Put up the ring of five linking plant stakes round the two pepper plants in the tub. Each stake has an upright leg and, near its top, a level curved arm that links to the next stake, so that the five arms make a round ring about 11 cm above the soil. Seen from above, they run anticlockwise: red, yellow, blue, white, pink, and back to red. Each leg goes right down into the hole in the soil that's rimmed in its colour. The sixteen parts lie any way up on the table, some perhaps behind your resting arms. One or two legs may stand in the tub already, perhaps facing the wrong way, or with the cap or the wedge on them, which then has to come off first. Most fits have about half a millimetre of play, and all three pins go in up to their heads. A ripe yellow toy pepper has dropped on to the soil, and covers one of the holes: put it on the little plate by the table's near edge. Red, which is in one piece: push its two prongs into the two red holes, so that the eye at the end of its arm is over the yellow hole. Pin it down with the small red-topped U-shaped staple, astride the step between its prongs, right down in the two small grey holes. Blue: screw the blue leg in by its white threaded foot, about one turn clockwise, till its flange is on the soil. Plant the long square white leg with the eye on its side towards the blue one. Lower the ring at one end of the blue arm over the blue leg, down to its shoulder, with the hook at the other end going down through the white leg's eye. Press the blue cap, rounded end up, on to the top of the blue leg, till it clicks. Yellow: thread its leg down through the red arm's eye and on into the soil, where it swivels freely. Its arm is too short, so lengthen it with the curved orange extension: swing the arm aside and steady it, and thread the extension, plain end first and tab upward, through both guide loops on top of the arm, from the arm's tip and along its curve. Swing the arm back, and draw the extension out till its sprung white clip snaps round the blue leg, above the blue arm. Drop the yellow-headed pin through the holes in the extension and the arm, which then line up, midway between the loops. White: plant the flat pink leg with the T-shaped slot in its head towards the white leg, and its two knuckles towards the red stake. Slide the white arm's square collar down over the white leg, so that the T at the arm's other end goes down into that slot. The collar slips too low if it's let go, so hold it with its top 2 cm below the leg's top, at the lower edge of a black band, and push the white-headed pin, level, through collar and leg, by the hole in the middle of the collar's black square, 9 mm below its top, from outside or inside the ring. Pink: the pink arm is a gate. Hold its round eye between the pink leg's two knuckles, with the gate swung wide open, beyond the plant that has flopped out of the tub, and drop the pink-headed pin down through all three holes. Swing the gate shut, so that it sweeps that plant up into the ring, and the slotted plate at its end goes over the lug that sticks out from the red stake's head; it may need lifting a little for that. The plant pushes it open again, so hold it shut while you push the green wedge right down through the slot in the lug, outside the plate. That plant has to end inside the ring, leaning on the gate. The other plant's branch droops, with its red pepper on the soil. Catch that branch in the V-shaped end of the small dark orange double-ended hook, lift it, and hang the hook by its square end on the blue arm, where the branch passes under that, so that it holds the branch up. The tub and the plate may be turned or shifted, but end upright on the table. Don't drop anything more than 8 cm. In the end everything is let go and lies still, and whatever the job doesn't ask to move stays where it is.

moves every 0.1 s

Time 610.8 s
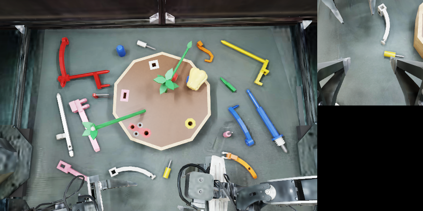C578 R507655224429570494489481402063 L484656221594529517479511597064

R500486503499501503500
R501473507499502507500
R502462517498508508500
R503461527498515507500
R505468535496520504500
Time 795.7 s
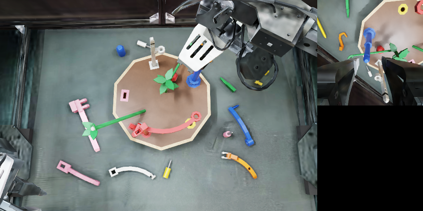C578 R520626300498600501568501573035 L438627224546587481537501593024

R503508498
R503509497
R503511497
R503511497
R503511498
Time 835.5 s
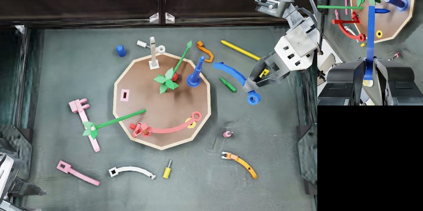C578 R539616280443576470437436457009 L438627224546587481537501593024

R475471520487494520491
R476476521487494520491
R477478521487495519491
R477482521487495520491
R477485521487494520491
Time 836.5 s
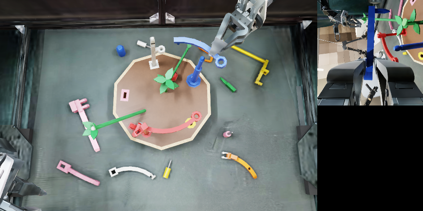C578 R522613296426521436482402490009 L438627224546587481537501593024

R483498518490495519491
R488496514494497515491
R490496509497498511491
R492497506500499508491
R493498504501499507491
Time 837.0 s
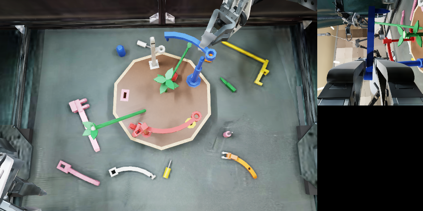C578 R518618302427504432494400501009 L438627224546587481537501593024

R494497503502499506491
R493495502502499506491
R493495502502499506491
R494495502502499505491
R495494502502499505491
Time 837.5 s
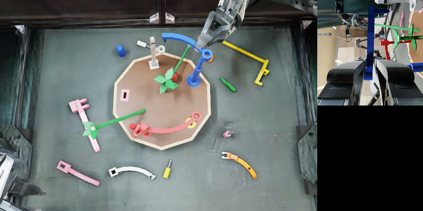C578 R517621303427502432495400502009 L438627224546587481537501593024

R495491501503499505491
R496489500503499505491
R496488500503499505491
R496488500503500505491
R496488499503500505491
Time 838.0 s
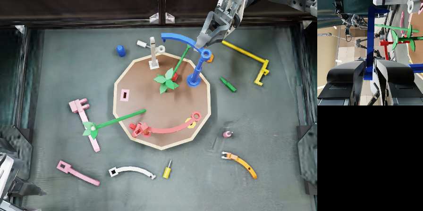C578 R516622303427502431496400502009 L438627224546587481537501593024

R497487500503500505491
R497488498503499504491
R496488499503499504491
R497488499503500504491
R497488499503499504491
R497488499503499504491
R496488499503499504491
R497488499503500504491
R497488499503500504491
R497489499503499504491
R497488499503499504491
R497488499503500504491
R497488499503500504491
R497488499503500504491
R497488499503499504491
R497488498503499504491
R497488499503499504491
R497488499503499504491
R497488499503500504491
R497488499503500504491
R498491499502499503491
R499494499502500502491
R499493499
R499492499501500503491
R498491499501499503491
R498491498501499503491
R498491499502500503491
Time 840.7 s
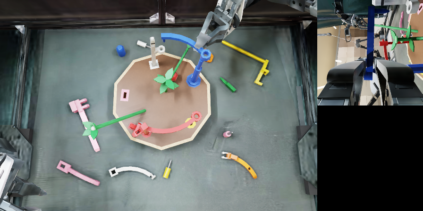C578 R516622303427502431495400502009 L438627224546587481537501593024

R498491499502500503491
R498491498502499503491
R498491499502500503491
R498491499502500503491
R498492498502499503491
R498491498502500503491
R498491499502500503491
R498491498502500503491
R498491498502500503491
R498491498502500503491
R498492499502500503491
R498491498502499503491
R498491498502499503491
R498491498502500503491
R498491498502500503491
R498491498502500503491
R498491498502499503491
R498491498502499503491
R498491498502499503491
R498491498502500503491
R497488499503500504491
R496486498504499505491
R496486498503499505491
R496487498503500505491
R497486499503500505491
R497486499503500505491
R497487498503500504491
R497487498503499504491
R497487498503499504491
R497487498503499504491
R497487498503499504491
R498487499503500504491
R497487498503499504491
R497487498503499504491
R497487498503499504491
R497488498503499504491
R497487498503499504491
R497487498503499504491
R497487498503499504491
R497487498503499504491
R497487498503499504491
R498487499503499504491
R497487498503499504491
R498487499503500504491
R497487499503500504491
R497487499503500504491
R497487499503499504491
R498491499502500503491
R499493499502500502491
R499493499502500502491
R499492498502499503491
R499492499502499503491
R499492499502500503491
R499492499502500503491
R499492499502500503491
R498492499502500503491
R499492499502500503491
R499492499502500503491
R499492499502500503491
R498492499502500503491
R498492499502500503491
R499492499502500503491
R499492499502500503491
R498492499502500503491
R499492499502500503491
R499492499502500503491
R498492499502500503491
R499492499502500503491
R499492499502500503491
R499492499502500503491
R499492499502500503491
R498492499502500503491
R499492499502500503491
R499492499502500503491
R499492499502500503491
R497490498502499504491
R496487498503499506491
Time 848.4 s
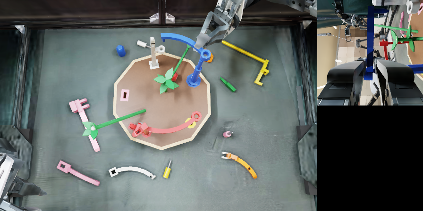C578 R516622303427501431496400502009 L438627224546587481537501593024

R495485497503499507491
R494483497504499509491
R494484498504500508491
R495486499504500506491
R496487499503500505491
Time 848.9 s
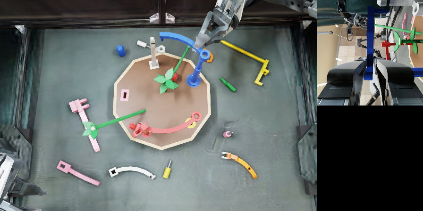C578 R516621303427499431500400501009 L438627224546587481537501593024

R497487500503500504491
R497488499503499504491
R497488499503499504491
R497488499503499504491
R497488499503500504491
R497488499503500504491
R497488499503500504491
R497489499503499504491
R497488499503499504491
R497488499503500504491
R497488499503500504491
R498488499503500504491
R497488498503499504491
R497489498503499504491
R497488498503499504491
R497488498503499504491
R498488499503500504491
R498488499503499504491
R498489499503499504491
R497488498503499504491
R497488499503500504491
R497488499503500504491
R497491498502499504491
R498494499502499504491
R498495498502499504491
R498494498503500504491
R497494499503500504491
R498495498502499503491
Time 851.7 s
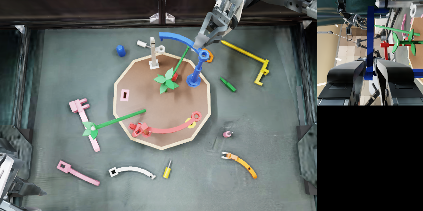C578 R515622303427499431500400501009 L438627224546587481537501593024

R498497498502499503491
R498496498502499503491
R498497499502500504491
R498499498502500504491
R498498498502500503491
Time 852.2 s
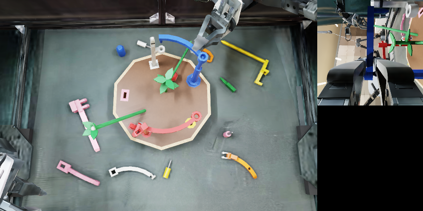C578 R515624303428499431501400501009 L438627224546587481537501593024

R499498498502499503491
R499499498502499503491
R499498498502499503491
R498498498502500503491
R498499498502500503491
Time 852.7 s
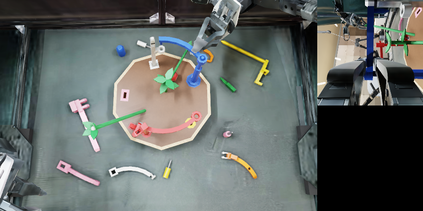C578 R515627303428499431501400500009 L438627224546587481537501593024

R498498498502500503491
R499498497501499503491
R499499498501499503491
R498498498502499503491
R498498498502500503491
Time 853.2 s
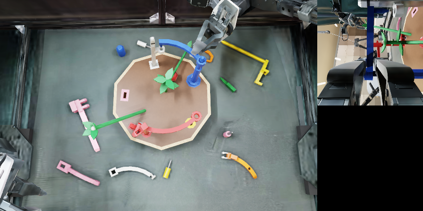C578 R515630303428499431500400501009 L438627224546587481537501593024

R499498498502500503491
R499497498502500503491
R499495498502500503491
R499494498501500503491
R498493498501499503491
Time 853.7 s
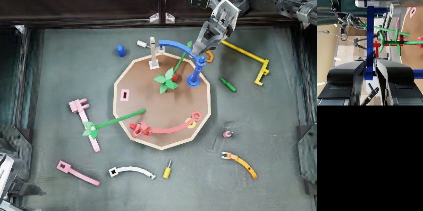C578 R515631303427499431501400500009 L438627224546587481537501593024

R499493498501499503491
R498492498502499503491
R499492499502500503491
R498491499502500503491
R499492499502500503491
R499491498502500503491
R499491498502500503491
R498491498502499503491
R499491499502499503491
R499491499502499503491
R499491499502499503491
R498491498502499503491
R498490498502499503491
R499491499502500503491
R499491499502500503491
R499491499502500503491
R499491499502499503491
R498491499502500503491
R498491499502500503491
R498491499502500503491
R499491499502499503491
R499491498502499503491
R499493499502500503491
R499495499501499503491
R499495499
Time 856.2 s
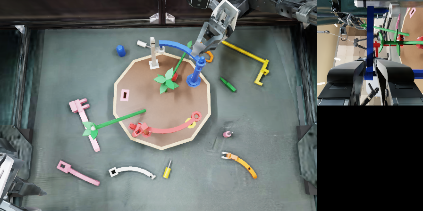C578 R515631303427499431501400500009 L438627224546587481537501593024

R499498499
R499499499
R499501499
R499503499
R499504499
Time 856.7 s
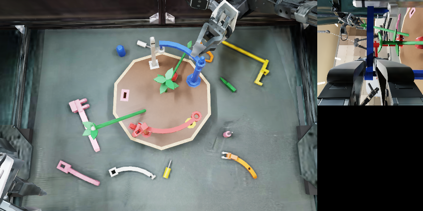C578 R515632303428498431502400501009 L438627224546587481537501593024

R499504499
R499505499
R499505498
R499506499
R499506499
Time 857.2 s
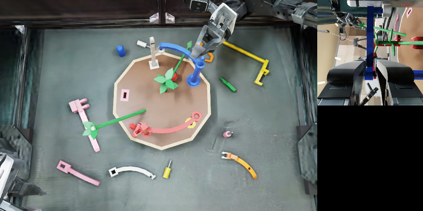C578 R515635303428498431502400501009 L438627224546587481537501593024

R499506499
R499506499
R499507499
R499506499
R499505498
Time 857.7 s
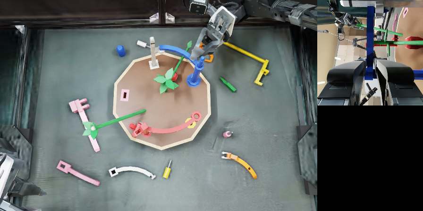C578 R515637303428498431503400501009 L438627224546587481537501593024

R499504498
R499504499
R499503499
R500500500500500500491
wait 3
R500501499500500500524
R500500499500500500524
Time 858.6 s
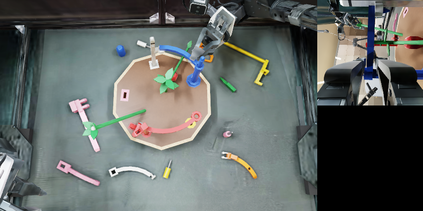C578 R515638303428497431503400501021 L438627224546587481537501593024

R500500500500500500518
hold
hold
R499498500
R499498501
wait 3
R499498500
hold
hold
R506499506
R512499512
R517498518
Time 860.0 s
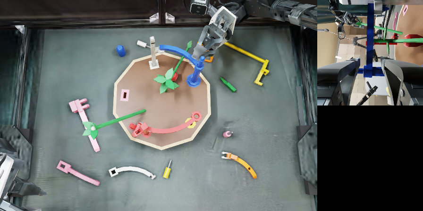C578 R517638304429497430502400502031 L438627224546587481537501593024

R521497522
R520487516501501499500
R518477509501502498500
R517477504502505492500
R517481500503507487500
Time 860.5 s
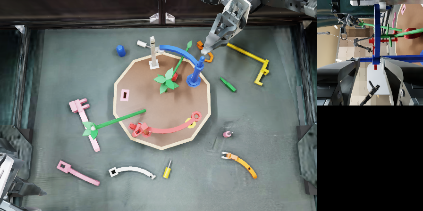C578 R524634308426502433496400502031 L438627224546587481537501593024

R518491500503509483500
R519496501502511482500
R520498501502511481500
R520501501503511481500
R520503501503511480500
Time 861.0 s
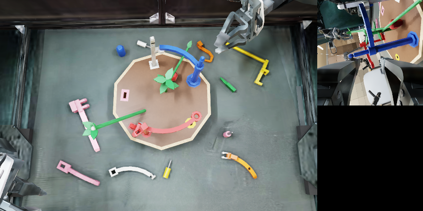C578 R531634309421525445468405503031 L438627224546587481537501593024

R520504500502511480500
R521505500502510481500
R523506500502510481500
R523508500502510481500
R523509501503511480500
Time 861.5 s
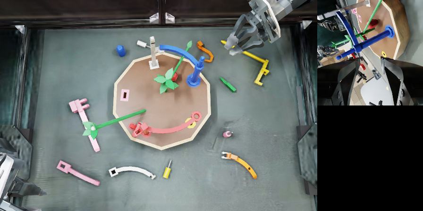C578 R539637308424549457443418508031 L438627224546587481537501593024

R524511501503511480500
R525511500502511480500
R526512500502511480500
R526513501502511480500
R525514501502510480500
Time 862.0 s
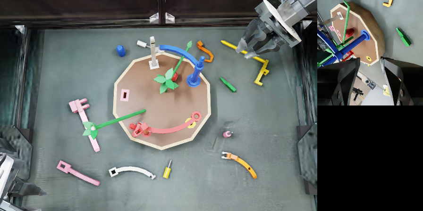C578 R548642308436570470424438518031 L438627224546587481537501593024

R525514501502510480500
R523514499502510480500
R522514499502510480500
R521514498502509480500
R521515499502509480500
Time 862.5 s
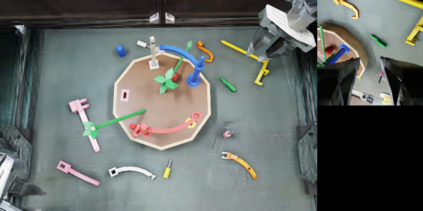C578 R558647309455587479413462531031 L438627224546587481537501593024

R521515499502509480500
R521515499502509479500
R520515499503509479500
R519516499503509480500
R520518499502508480500
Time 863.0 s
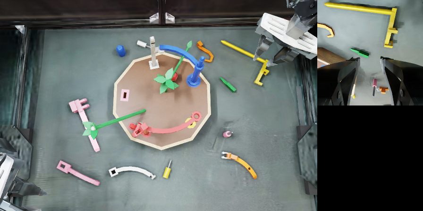C578 R565654308479597486411487544031 L438627224546587481537501593024

R520518500502508481500
R514514500501505486500
R511516499501502492500
R509517499500501495500
R509518499500501496500
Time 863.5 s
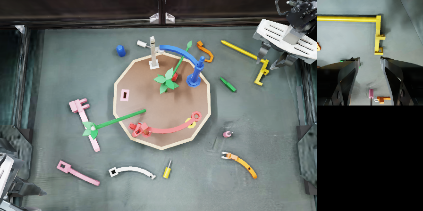C578 R569658307491599489413498549031 L438627224546587481537501593024

R508516499499501497500
R507514499
R506514499
R507514499
R508514499500501497500
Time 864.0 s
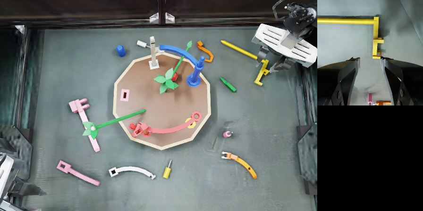C578 R570662307492599489413499549031 L438627224546587481537501593024

R507511500
R506508501
R505506500
R505505500
R505505500
R505505500
R505505501
R505505501
R505505500
R505505501
R505505500
R505505501
R504505501
R505505501
R505505500
R505505501
R505505501
R505505500
R505505500
R505505500
R505505501
R505505500
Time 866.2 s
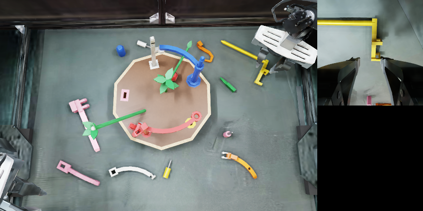C578 R571664307493599489413500550031 L438627224546587481537501593024

R504504500
R504504500
R503504501
R503504500
R504504500
R503503500
R503506500
R503509499
R503510499
R502511498
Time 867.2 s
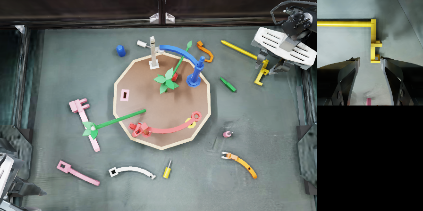C578 R571666307494599489413500550031 L438627224546587481537501593024

R502511498
R501511498
R501511498
R501511497
R501510497
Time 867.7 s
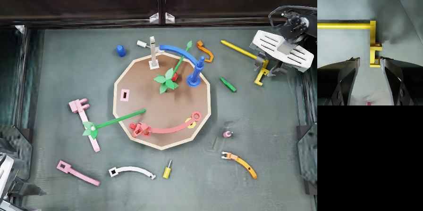C578 R571669306494599489414500550031 L438627224546587481537501593024

R501510498
R501509498
R501509498
R500509498
R501509498
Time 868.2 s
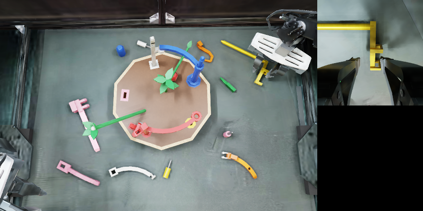C578 R571672306494599489414500551031 L438627224546587481537501593024

R501509497
R501509497
R501509497
R501507497
R501505498
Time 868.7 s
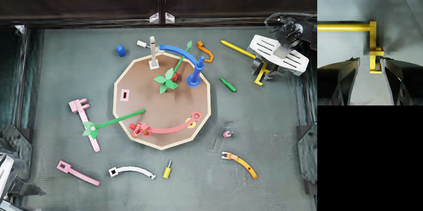C578 R571674306494599489414500551031 L438627224546587481537501593024

R501504498
R501504499
R502504498
R501502499
R501502499
R501502499
R501502498
hold
R501502499
hold
R501502499
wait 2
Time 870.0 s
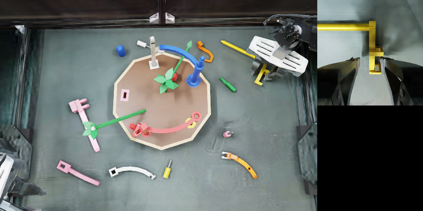C578 R571675305494599489414501551031 L438627224546587481537501593024

R500500500500500500468
R501500500500500500468
R501500500500500500481
R501500500500500500492
R500500500500500500492
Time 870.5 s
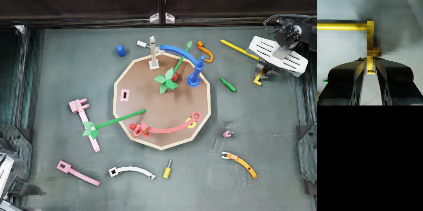C578 R571675305494599489414501551008 L438627224546587481537501593024

R500500501500500500492
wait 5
R500491501
R500483501
R499475502
R498469506
R495462507503501501492
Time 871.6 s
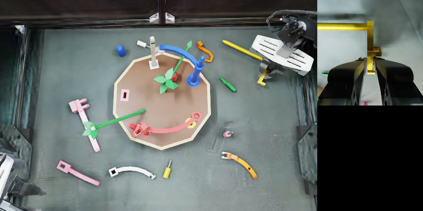C578 R572669303496599486413504550008 L438627224546587481537501593024

R494456506503501501492
R489449504506497500492
R486445502508493498492
R483446500511489495492
R483449499513486493492
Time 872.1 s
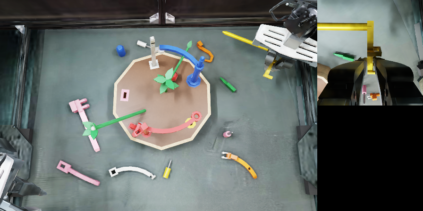C578 R569651302503600492410506542008 L438627224546587481537501593024

R484452499515484492492
R484453500515484492492
R483453500515484492492
R483454500515484492492
R483454499515484493492
